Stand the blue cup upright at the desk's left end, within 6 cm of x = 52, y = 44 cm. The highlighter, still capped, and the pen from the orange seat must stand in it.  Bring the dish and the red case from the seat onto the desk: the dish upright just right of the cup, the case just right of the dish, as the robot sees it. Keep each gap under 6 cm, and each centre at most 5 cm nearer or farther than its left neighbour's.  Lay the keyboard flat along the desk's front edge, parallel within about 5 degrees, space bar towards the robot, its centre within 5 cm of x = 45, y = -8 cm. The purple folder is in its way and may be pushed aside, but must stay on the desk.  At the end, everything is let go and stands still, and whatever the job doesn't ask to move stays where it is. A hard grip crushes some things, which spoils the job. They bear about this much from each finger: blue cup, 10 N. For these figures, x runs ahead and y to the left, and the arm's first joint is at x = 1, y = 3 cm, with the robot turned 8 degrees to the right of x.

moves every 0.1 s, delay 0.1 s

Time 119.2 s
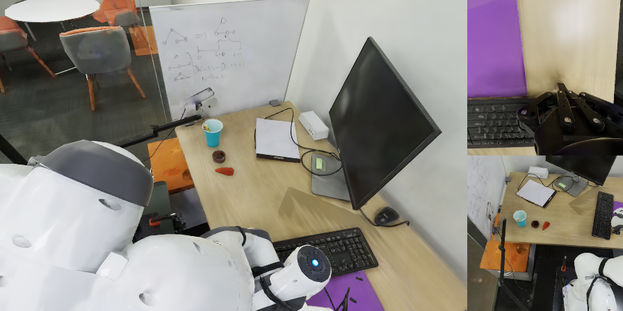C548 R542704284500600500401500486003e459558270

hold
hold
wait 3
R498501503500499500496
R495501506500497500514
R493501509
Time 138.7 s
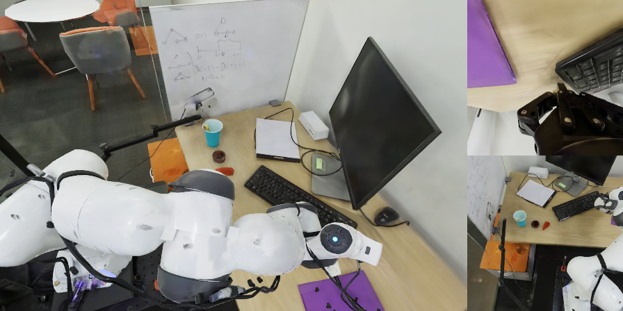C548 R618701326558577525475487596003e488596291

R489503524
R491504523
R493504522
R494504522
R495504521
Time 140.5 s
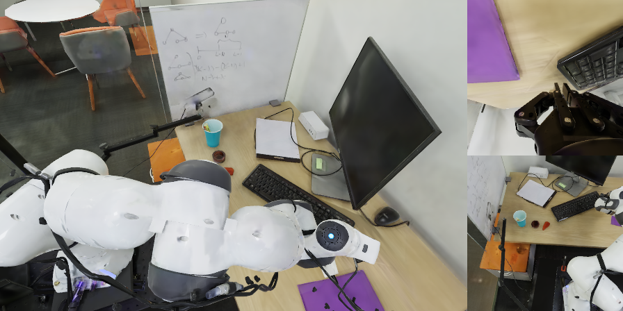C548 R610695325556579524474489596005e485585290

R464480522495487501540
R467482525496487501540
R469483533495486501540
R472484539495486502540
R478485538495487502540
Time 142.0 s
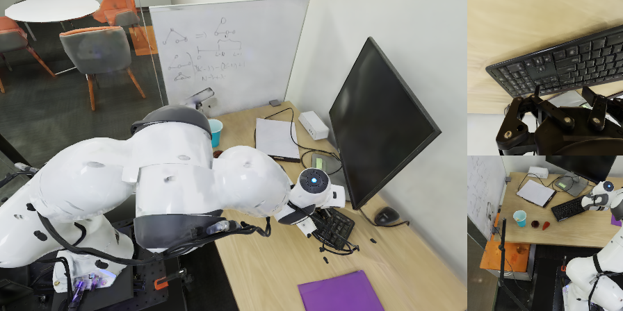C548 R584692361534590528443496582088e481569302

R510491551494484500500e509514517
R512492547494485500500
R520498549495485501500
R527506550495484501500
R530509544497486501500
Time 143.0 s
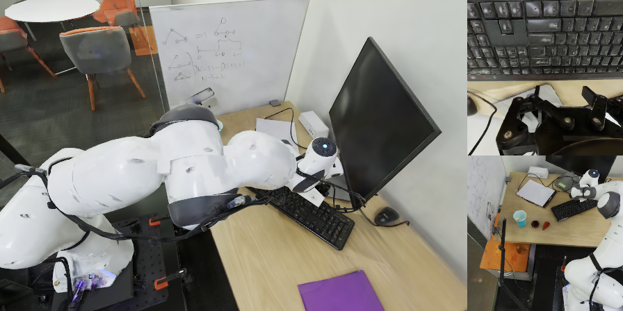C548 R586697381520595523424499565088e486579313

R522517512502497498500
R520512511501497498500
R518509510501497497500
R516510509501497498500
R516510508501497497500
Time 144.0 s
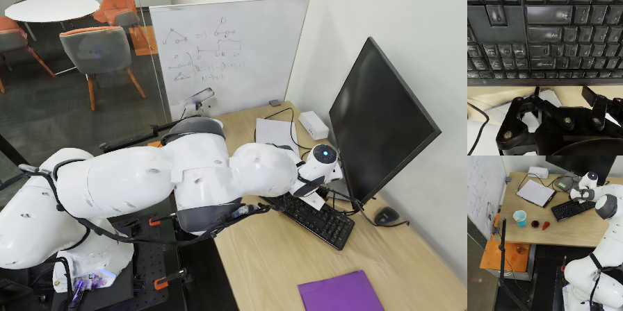C548 R588703383519595525424498565088e488586314

R513508505500498498500
R513507504500498498500
R513506504500498497500
R513506504500498497500
R513505504
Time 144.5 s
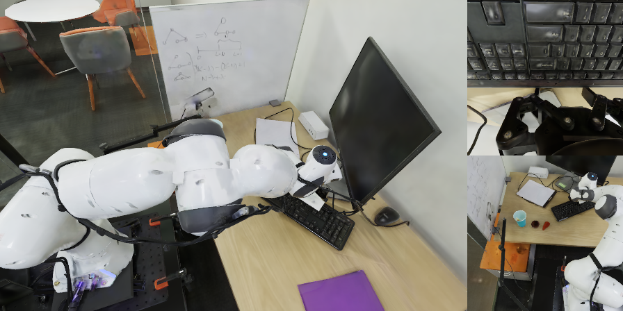C548 R588705383519595525423499564088e489587314

R513502503
R513501502
R512500502
R511498502
R508496503
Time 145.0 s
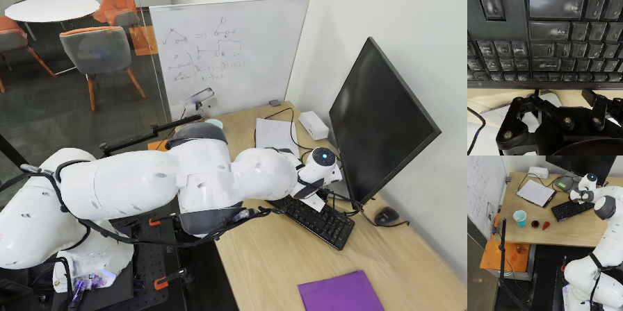C548 R590707383520595524423500563088e489589315

R504495504
R501495504
R499497503
R498499501
R497500499
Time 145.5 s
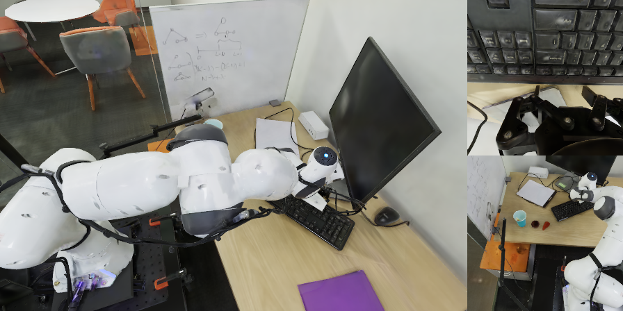C548 R592705384521594525422501563088e489591315

R498500499
R498500499
R498500499
R498500499
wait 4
R496499496
R493499493
R491499490500502501500
R490498488499502501500
R489496485498504502500
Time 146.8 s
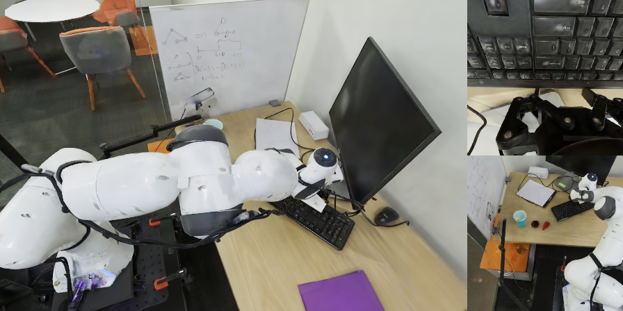C548 R591707382520595525423500563088e489590314

R488494483497505502500
R485495479496507503500
R482496474494508504500
R479497470493510505500
R476498467492511506500
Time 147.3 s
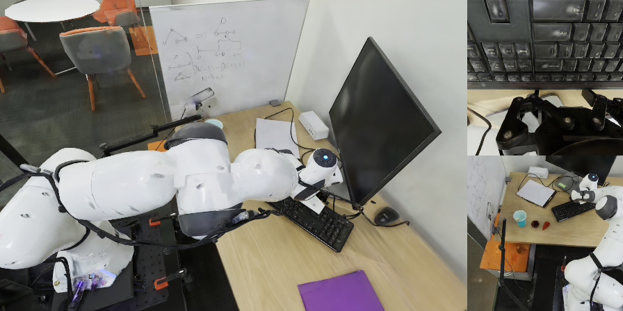C548 R588706379519596522426499568088e488586313

R474499465492511507500
R473500465491511507500
R472501465491511507500
R472501466492511507500
R471501466492512508500
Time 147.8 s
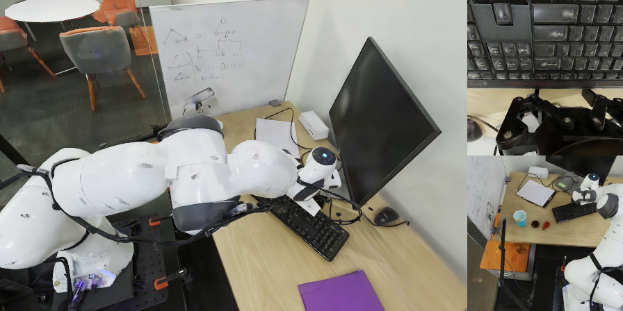C548 R583705372515598515432499574088e487581313

R470501467492512508500
R469501468492512508500
R468500469493511508500
R467500470493511508500
R467500471493512508500
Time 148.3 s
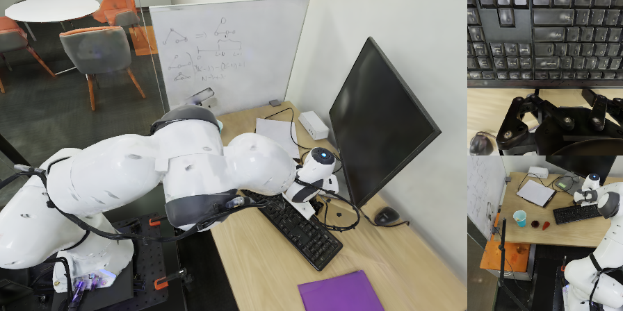C548 R576706364508599507441499581088e485576312

R467500472493512508500
R466499473494512508500
R466498474495512507500
R466497475496512505500
R466497475497511504500
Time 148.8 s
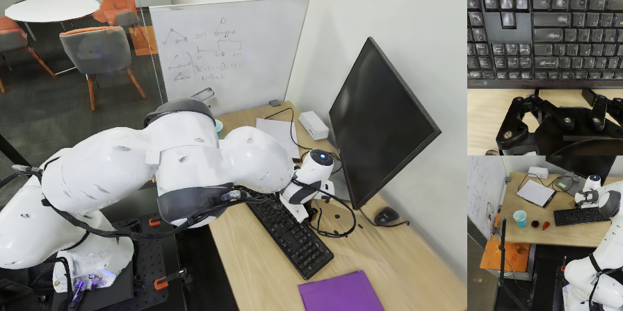C548 R569706358502600502448500586088e483572311

R466497476498510503500
R466497476499508502500
R468496477499507501500
R469495478500506500500
R470494479500505499500
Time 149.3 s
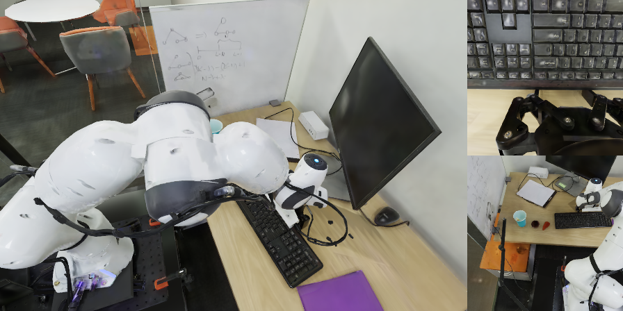C548 R560707351499600500454500589088e480566310

R469494480500505499500
R470494480500505499500
R471493480500505499500
R472493480500505498500
R472493480500505498500
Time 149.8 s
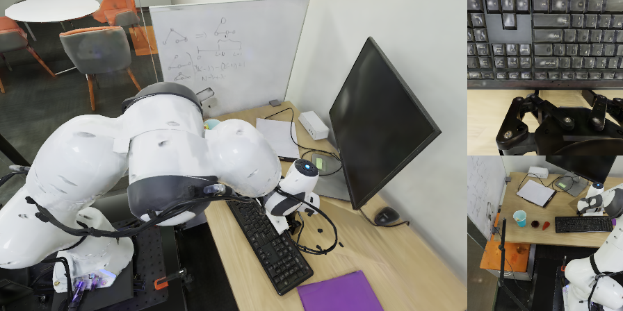C548 R552707346498600500456499590088e477561307

R472493480500505498500
R473493480500504498500
R475493482500504498500
R479493483500504498500
R483494486499503498500
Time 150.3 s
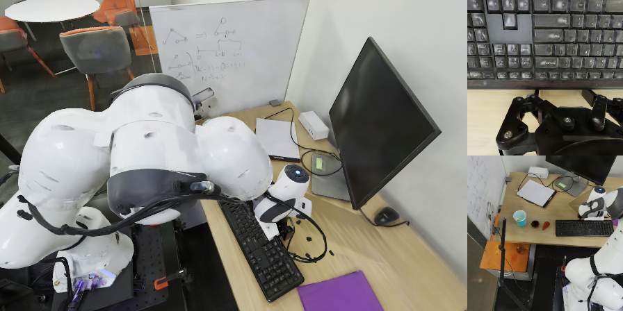C548 R544707341498600501458499591088e474557306

R486494488499503498500
R488495489499503498500
R488495489499503498500
R488495489500503498500
R487496488500503498500
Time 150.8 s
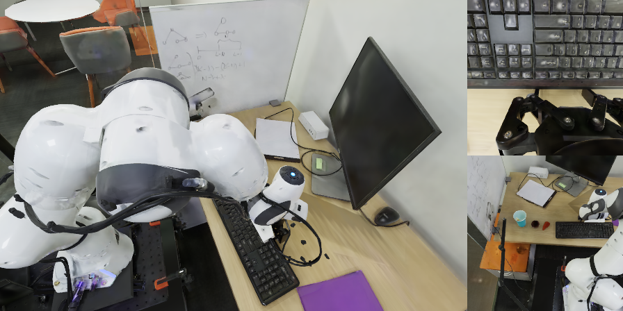C548 R541706340498600500458499591088e472555305

R489496489500503498500
R491496490499503498500
R493496492499503498500
R494496493499502498500
R495496494499502498500
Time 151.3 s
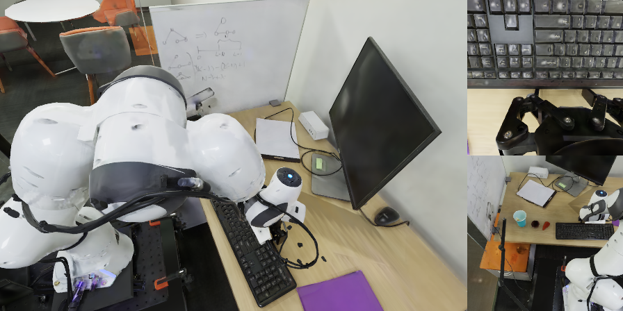C548 R539706339498600500459499591088e471554305

R496496494499502498500
R496496494
R498497496
R500497498
R501498500
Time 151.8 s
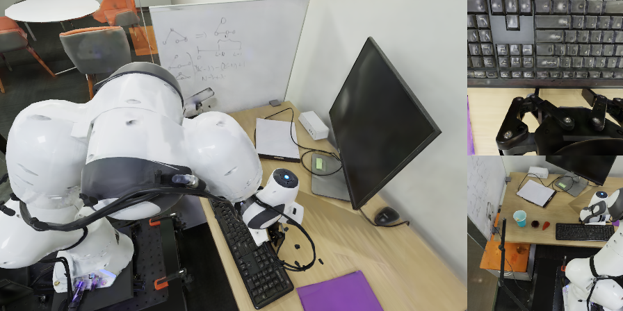C548 R537705337499600500460500592088e470553305

R503499502
R503500502
R503500502
R503500502
R503500502
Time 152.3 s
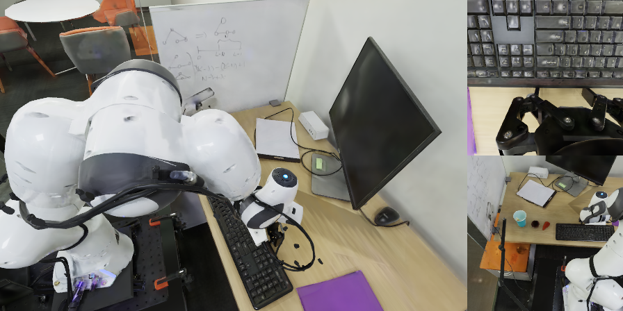C548 R537705337500600499460501592088e469552306

R507497504
R511494505
R513480506
R513467506
R510447506
R506431504
R502420500
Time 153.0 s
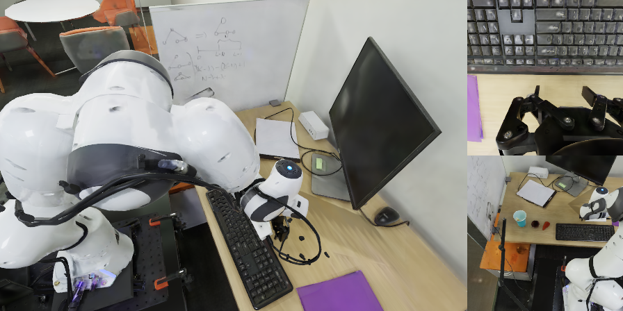C548 R543691339502600499462502592088e463546306

R498415498501499503500
R494439497501499503500
R490464497501498503500
R489487499501498503500
R489500501502498504500
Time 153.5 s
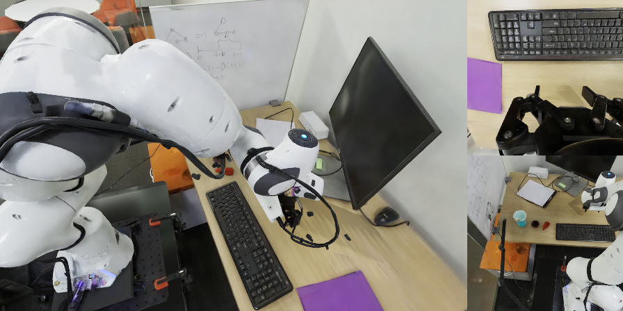C548 R543672338503600497462504592088e452537307

R492503502503498504500
R494502502503498504500
R497500502503499503500
R499500502
R501500502
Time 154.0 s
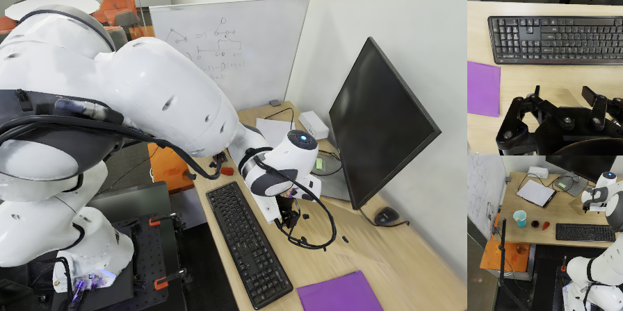C548 R541672338500600500461500592088e451537307

R502501502
R502501502
R503501502
R503501501
R503500501
R503500501
hold
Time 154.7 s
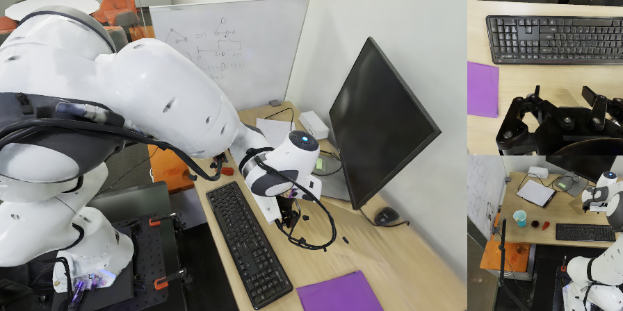C548 R542673339500600501461499592088e451537306

hold
hold
hold
hold
hold
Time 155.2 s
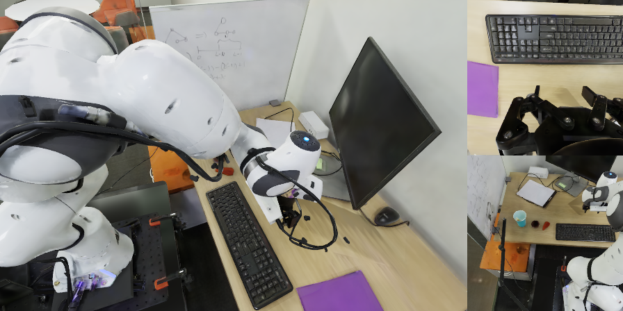C548 R542673339500600501461499592088e452537306

hold
hold
hold
hold
hold
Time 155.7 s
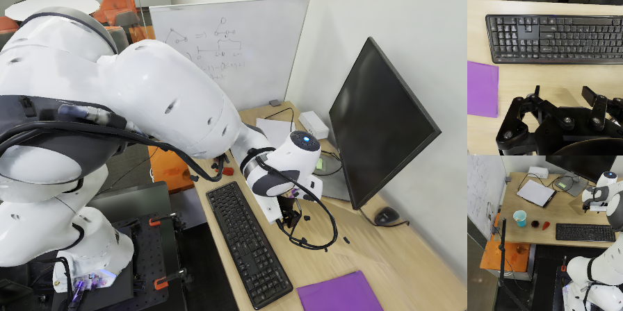C548 R542673339500600501461499592088e452537306

hold
hold
hold
hold
hold
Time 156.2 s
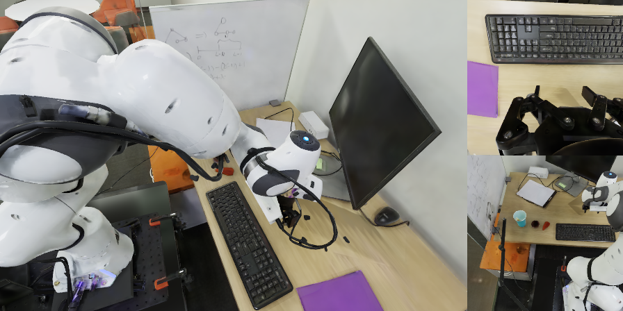C548 R542673339500600501461499592088e452537306

done
